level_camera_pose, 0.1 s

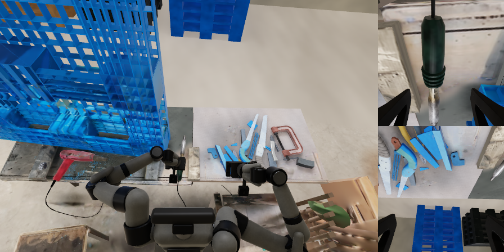R 237 915 409, -1 84 55, -100 -1 -1, 89. L -59 1131 504, 4 98 17, -100 3 8, 60. Camera 1250, 1 82 57, 100 -1 0
R559729352499584555400499499089 L485783376504598517400503508060

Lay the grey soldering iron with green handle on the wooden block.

L486784377504598518400503508060
